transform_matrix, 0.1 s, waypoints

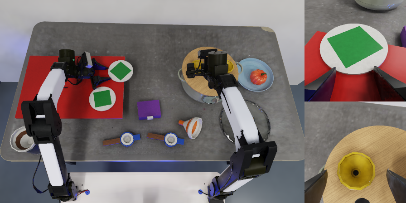R 488 -236 207, 70 8 -71, 13 -99 0, 80. L 504 172 109, 25 -83 -50, -96 -29 0, 50. Camera -1 -3 993, 38 -3 -92, -1 -100 3
right matrix: 0.705 0.125 0.698 0.488 0.093 -0.992 0.085 -0.236 0.703 0.005 -0.711 0.207; gripper: 0.080
left matrix: 0.148 -0.957 0.248 0.504 -0.478 -0.289 -0.829 0.172 0.866 0.004 -0.501 0.109; gripper: 0.050

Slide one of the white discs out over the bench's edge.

right matrix: 0.710 0.125 0.693 0.481 0.090 -0.992 0.087 -0.231 0.699 0.001 -0.716 0.207; gripper: 0.046
left matrix: 0.170 -0.953 0.249 0.503 -0.493 -0.302 -0.816 0.178 0.853 0.016 -0.522 0.115; gripper: 0.051
